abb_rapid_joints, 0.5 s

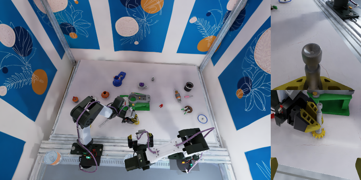R joints 105 98 58 -58 61 101, 72 -19 112, 86 17 -48, 18 -98 -2, 93. L joints -34 106 36 23 62 44, 197 1 49, -24 -91 -35, -97 25 1, 12. Camera -165 18 991, 55 0 -84, 4 -100 3
T_ROB_R: MoveAbsJ [105.2,98.4,57.7,-58.2,61.3,100.7], vmax, fine, tool0;
T_ROB_R: g_MoveTo 93.0;
T_ROB_L: MoveAbsJ [-33.6,105.6,36.0,22.7,62.5,43.8], vmax, fine, tool0;
T_ROB_L: g_MoveTo 11.9;

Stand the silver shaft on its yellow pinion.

T_ROB_R: MoveAbsJ [105.2,98.3,57.7,-58.2,61.3,100.7], vmax, fine, tool0;
T_ROB_L: MoveAbsJ [-33.3,105.8,34.3,24.4,62.4,44.8], vmax, fine, tool0;
T_ROB_L: g_MoveTo 0.0;
